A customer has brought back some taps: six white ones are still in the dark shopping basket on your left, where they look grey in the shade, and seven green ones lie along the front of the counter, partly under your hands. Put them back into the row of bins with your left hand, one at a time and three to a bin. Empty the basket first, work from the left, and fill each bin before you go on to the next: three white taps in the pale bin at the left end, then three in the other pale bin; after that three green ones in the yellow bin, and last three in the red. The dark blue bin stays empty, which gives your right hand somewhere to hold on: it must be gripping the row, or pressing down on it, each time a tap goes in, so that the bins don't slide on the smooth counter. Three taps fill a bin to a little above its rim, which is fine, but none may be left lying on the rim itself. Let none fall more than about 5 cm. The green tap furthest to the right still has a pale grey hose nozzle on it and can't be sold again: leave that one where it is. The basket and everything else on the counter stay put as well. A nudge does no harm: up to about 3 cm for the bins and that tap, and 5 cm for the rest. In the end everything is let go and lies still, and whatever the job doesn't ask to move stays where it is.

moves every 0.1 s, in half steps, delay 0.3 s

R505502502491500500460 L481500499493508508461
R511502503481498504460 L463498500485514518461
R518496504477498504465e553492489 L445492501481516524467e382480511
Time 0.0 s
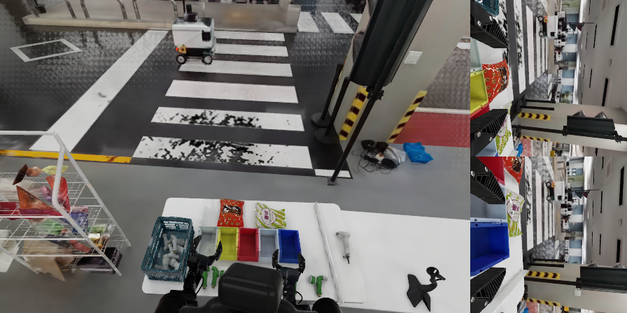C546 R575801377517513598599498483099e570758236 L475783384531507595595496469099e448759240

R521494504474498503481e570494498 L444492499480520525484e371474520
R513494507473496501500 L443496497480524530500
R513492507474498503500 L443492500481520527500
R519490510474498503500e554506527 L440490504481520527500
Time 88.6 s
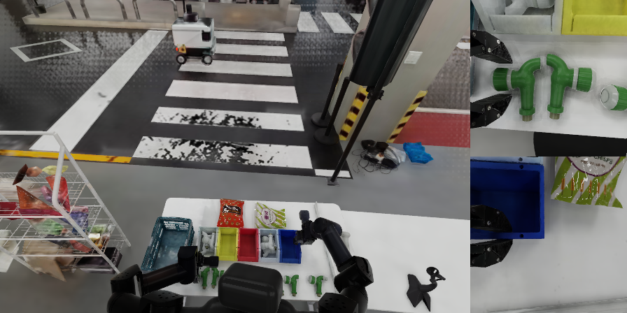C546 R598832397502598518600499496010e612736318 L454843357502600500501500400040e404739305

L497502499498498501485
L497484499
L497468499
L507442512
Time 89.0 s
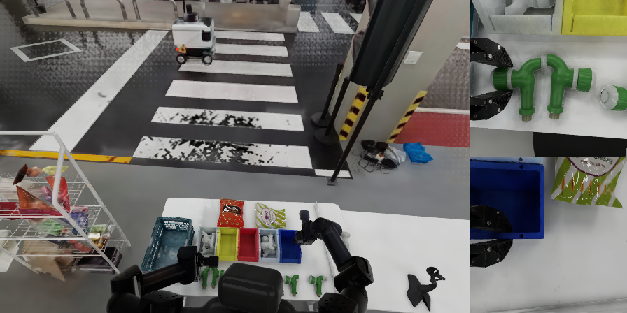C546 R598832397502598518600499496010e612736318 L454843356502600500502500400040e404738305

L512426518504500500490
L521428529506500499490
L526436534
L519462526
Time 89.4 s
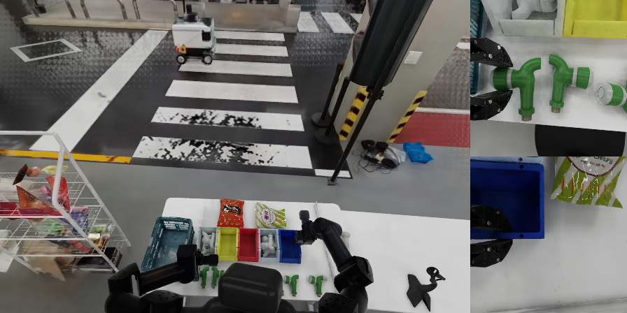C546 R598832397502598518600499496010e612736318 L454834357501600499502499400040e402736306

L511484515
hold
L504496503
L504496503
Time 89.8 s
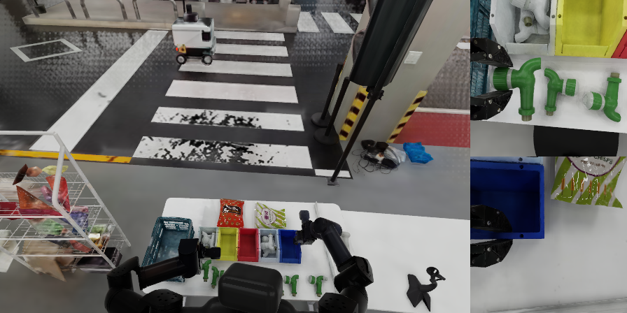C546 R598832397502598518600499496010e612736318 L457826360501600501502501400040e403734310

L502498503
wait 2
L514490522503498501490
L530482541503496501490
L541478553
L537482555500496500490
L537482555500494500490
L536482556
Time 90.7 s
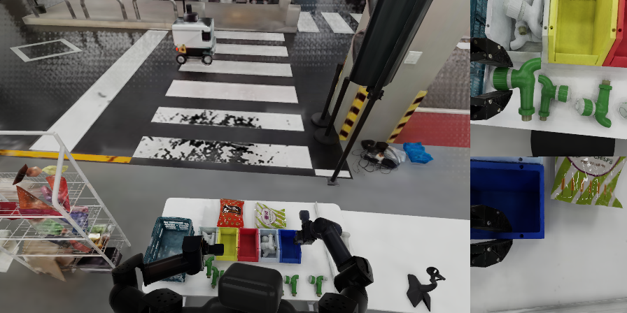C546 R598832397502598518600499496010e612736318 L463823367502600502504502400040e407734315

L537482555501496502490
L536482556
L537484555501496502490
L536484556501494502490
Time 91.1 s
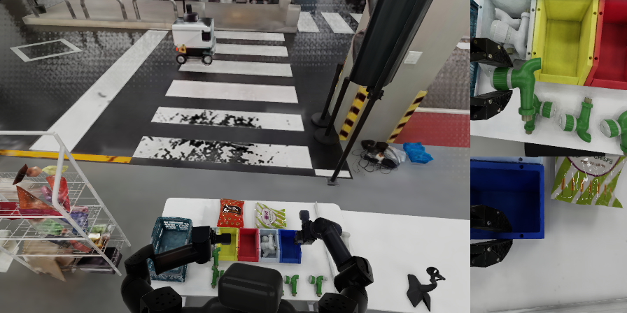C546 R598832397502598518600499496010e612736318 L471819377502600502507502400040e416735323

L538488556
L537492555501496502490
L537504553501494502490
L537514553
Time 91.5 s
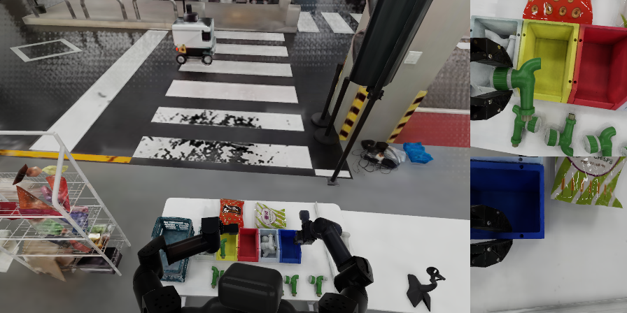C546 R598832397502598518600499496010e612736318 L480816389501600502509502400040e427734331

L529536543500496500490
L520550535500494500490
L505566513498494501490
L498574501
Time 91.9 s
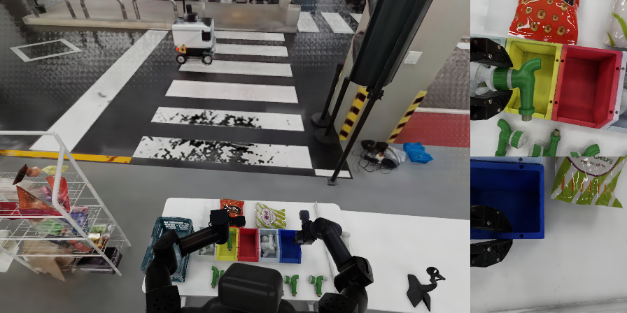C546 R598832397502598518600499496010e612736318 L488818399501600504511504401040e439735336

L494576494
L495574491
L496562493
L495552491
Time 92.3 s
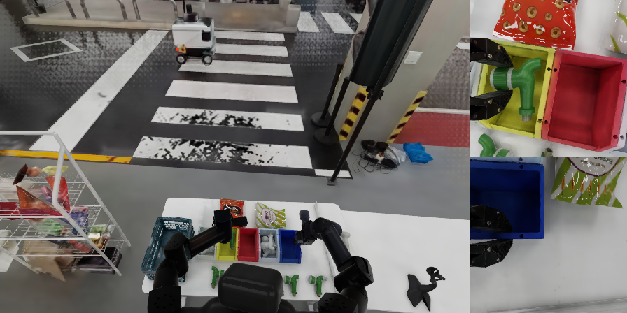C546 R598832397502598518600499496010e612736318 L489831402500600504513504401040e448738335

L497526495498498501514
L496510493497498499514
L498500497499500498512
L496498497500500500505
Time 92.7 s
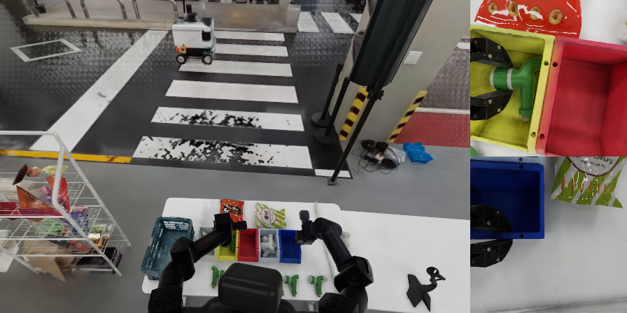C546 R598832397502598518600499496010e612736318 L489841401500600503514503401041e453741334

L500472496
L500446496
L501422502
L501412502
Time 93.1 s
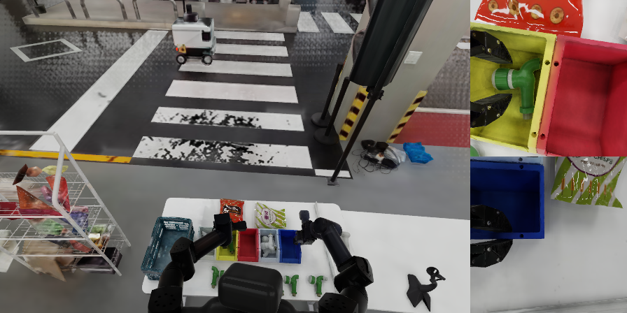C546 R598832397502598518600499496010e612736318 L489838400500600503514503401053e451740334

L501404486503502498522
L500400470505502497522
L501412453504502495516
L502418446504504495506
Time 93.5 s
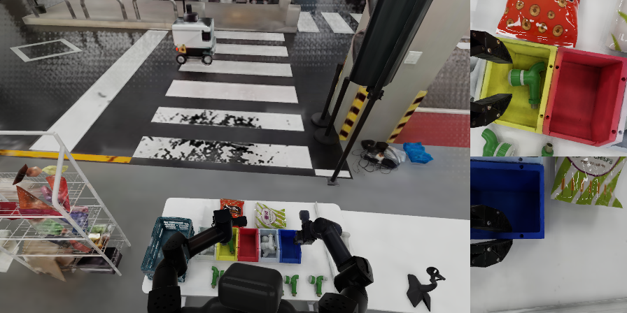C546 R598832397502598518600499496010e612736318 L489821400501600503515503401058e442736336

L501456465
L503486489
L498502497
L496502497
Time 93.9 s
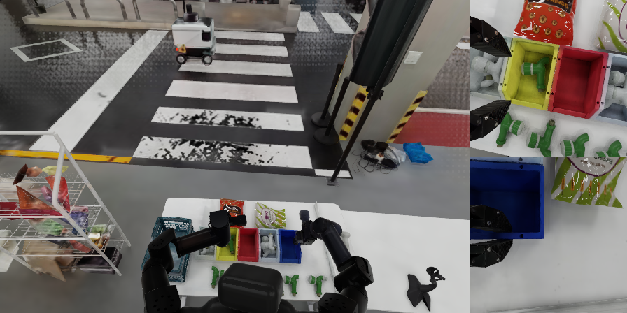C546 R598832397502598518600499496010e612736318 L489806391503600506513505401074e433732336

L496502497
L497502499
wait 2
L494510494497502499500e494506494
L484532475494506494500e472518474
L469560449493510488500e444532449
L459576422490514483500e423538424
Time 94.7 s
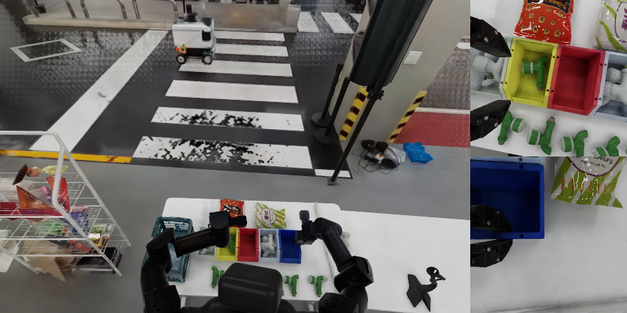C546 R598832397502598518600499496010e612736318 L489806391504600506512505401074e429732334

L453574405491518480500e412534405
L452562398494518478500e409522395
L459546399497516479500e416504398
L467528408498516480500e427492410
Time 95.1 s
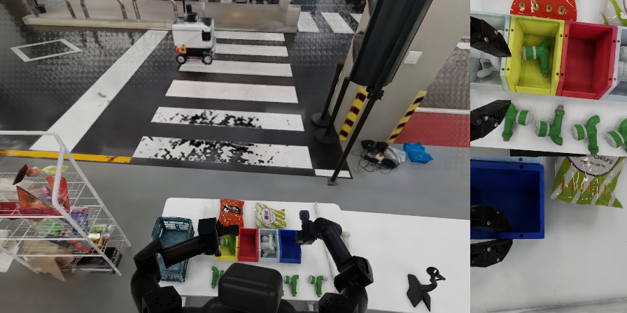C546 R598832397502598518600499496010e612736318 L480819378515599501502500400074e417736322

L477512426500514484500e445486430
L487504452501506490500e467488457
L497500479e488494482
L503500494
